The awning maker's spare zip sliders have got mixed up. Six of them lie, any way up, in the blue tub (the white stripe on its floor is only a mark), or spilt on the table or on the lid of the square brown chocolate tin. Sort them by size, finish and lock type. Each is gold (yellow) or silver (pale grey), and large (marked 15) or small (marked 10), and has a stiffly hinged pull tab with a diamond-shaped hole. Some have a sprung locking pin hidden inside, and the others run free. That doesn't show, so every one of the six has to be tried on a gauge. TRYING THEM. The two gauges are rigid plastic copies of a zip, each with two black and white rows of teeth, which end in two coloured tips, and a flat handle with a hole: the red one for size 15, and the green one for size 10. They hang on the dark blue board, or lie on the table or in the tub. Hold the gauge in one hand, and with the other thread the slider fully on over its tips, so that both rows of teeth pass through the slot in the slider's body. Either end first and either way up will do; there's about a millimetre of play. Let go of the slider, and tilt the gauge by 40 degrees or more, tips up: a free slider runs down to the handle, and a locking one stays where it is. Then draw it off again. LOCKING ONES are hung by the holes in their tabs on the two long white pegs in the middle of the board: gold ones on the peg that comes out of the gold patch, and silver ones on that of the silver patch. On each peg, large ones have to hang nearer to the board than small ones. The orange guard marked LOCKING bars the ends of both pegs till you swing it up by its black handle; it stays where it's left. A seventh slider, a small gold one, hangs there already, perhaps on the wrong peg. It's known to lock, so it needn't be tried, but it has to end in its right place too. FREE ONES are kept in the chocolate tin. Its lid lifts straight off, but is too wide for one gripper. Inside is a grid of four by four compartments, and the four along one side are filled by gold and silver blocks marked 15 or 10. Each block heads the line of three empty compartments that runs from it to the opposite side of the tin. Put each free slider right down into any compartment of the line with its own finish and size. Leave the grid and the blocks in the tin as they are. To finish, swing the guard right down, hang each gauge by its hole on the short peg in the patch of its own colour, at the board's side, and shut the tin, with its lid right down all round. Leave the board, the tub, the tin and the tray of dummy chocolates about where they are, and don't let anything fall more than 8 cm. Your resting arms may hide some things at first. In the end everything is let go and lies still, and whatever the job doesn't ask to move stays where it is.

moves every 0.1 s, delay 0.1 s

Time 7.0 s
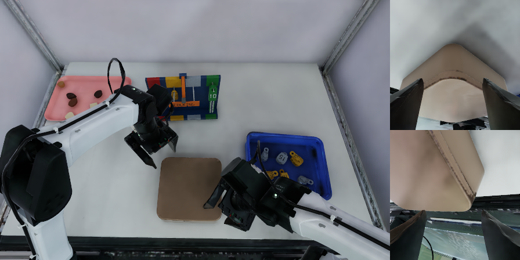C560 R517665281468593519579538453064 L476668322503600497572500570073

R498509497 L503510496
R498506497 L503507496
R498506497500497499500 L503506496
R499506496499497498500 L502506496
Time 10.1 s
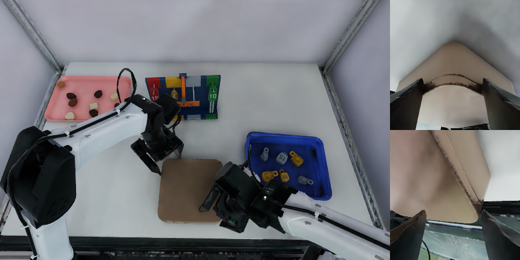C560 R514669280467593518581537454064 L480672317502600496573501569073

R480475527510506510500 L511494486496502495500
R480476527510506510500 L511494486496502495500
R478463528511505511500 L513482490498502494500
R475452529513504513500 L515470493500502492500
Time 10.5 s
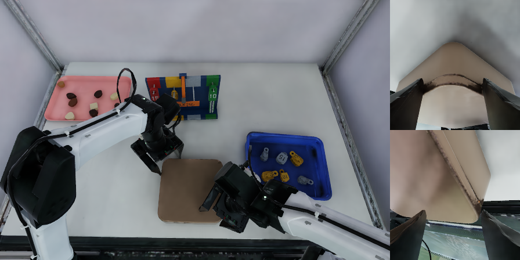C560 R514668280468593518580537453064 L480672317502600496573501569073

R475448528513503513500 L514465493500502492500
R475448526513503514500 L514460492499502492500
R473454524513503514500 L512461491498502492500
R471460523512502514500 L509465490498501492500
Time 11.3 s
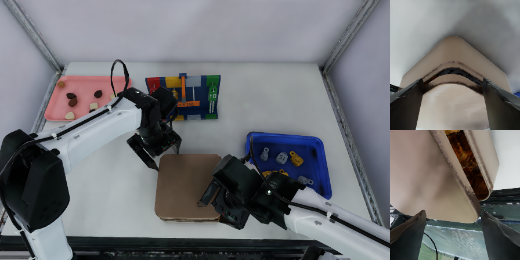C560 R513660281469593520580537453065 L478665319502600499572499569073

R471475521509502512500 L509476489497502492500
R473476520509503512500 L511478488496502492500
R474477520509503512500 L512479488496502492500
R475477521509503512500 L513479489497502492500
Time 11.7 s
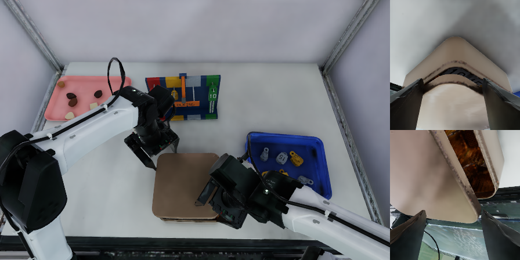C560 R512659281468593520580537453065 L477664319501600499572499569072

R475477521509502512500 L513479489497501492500
R476477522510502512500 L513479489497501492500
R476477522510502512500 L513479489497501492500
R476477522509502512500 L513479489497501492500
R466477521509502512500 L502481487496501493500
R456477521509502512500 L490482485495501493500
R447477522509503512500 L481482485495501493500
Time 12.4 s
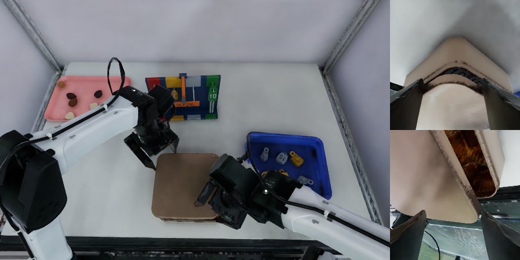C560 R511659281469593519580537453065 L476664319501600499573500569072

R443477522509503513500 L477482484495501493500
R443478523509504513500 L478482486496502493500
R444478522509504513500 L480483487497502492500
R444478522509504513500 L480485487497503493500
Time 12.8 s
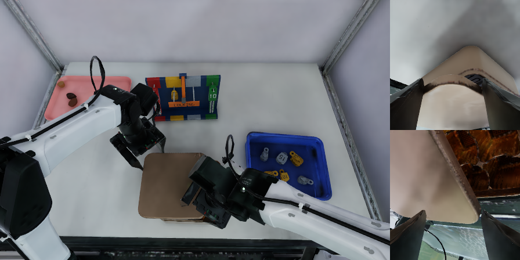C560 R501659281469593518581536454065 L466663318501600498571500570072

R445477523509505514500 L481487488497503493500
R446477524509505514500 L482488489497503493500
R446477524509505514500 L482489488496503493500
R446477523509505513500 L481490488496503493500
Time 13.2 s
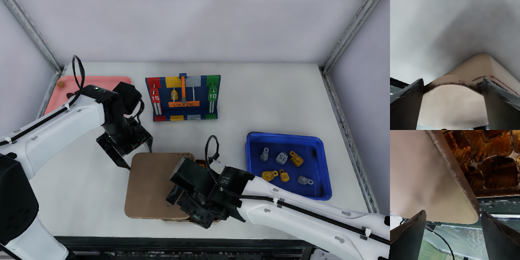C560 R492659281469593518581536453065 L457662318501600499571500570072

R446477523509505513500 L481489487496503493500
R447477522509505513500 L482490487496503494500
R448477522509505513500 L483490486496503494500
R449477522509505513500 L484490485496502494500
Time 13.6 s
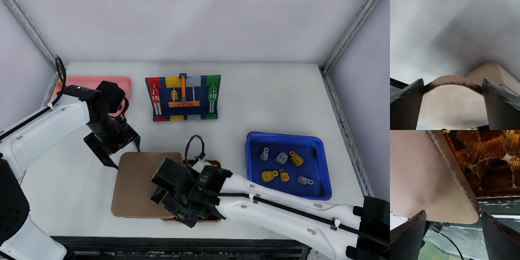C560 R483659282469593518581536453065 L448662319501600499571500570072

R449477522508505513500 L483490484495502494500
R450477522508505513500 L483490484495502494500
R450477522508505513500 L484491484495502494500
R451477521508505512500 L484492482494502494500
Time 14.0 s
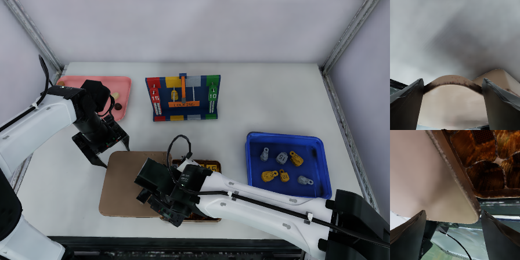C560 R475659282468593518581536454065 L440662319501600500572499570072

R451477521508505512500 L484491481494502494500
R451477521508505512500 L484491481494501494500
R452477522508505512500 L484491481493501494500
R453478522508505512500 L485492480493501494500
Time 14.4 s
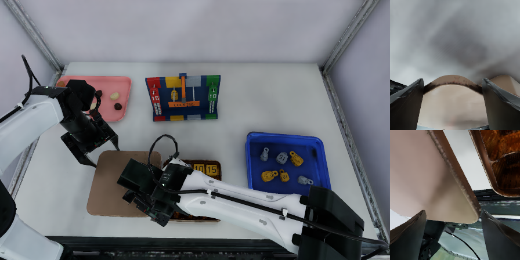C560 R467659282468593518581536454065 L432662320501600500572499570071

R453478521508506512500 L485492480492501494500
R454479521508506512500 L485492481492501494500
R455479522508506511500 L485493482492501494507
R456479522508506511500 L486492483492501494500
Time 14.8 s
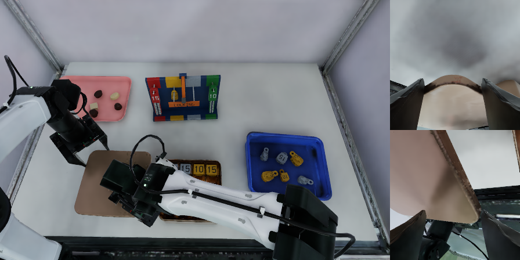C560 R458659282467593517581537454065 L424662320501600500572499570071

R458479523508506511500 L487492484492501494500
R460480523508506511500 L488492484492501494500
R461480523508506511500 L489493484491501494500
R462481523508506510500 L489494482491501494500
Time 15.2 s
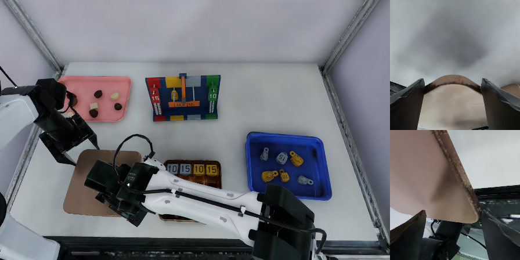C560 R451658282467593517580538454065 L417661321501600502572498570070

R463482522508506510500 L490495481490501494500
R464482522508506509500 L491494480490501494500
R466482523508506509500 L492494480490501494500
R467483523508506509500 L492494480490500494500
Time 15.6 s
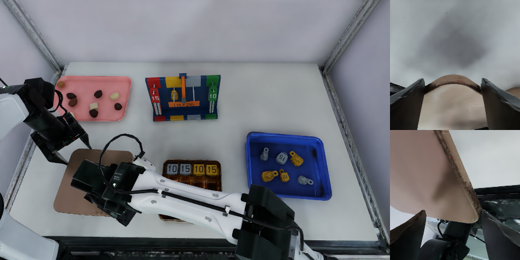C560 R444658282466592517580538454065 L411661321501600502572498569069

R468484523508506509500 L492495478489500493500
R469486524508506509500 L493496478489500493500
R469487524508506509500 L493498478489500493500
R471494523507506508500 L496506474488500493500
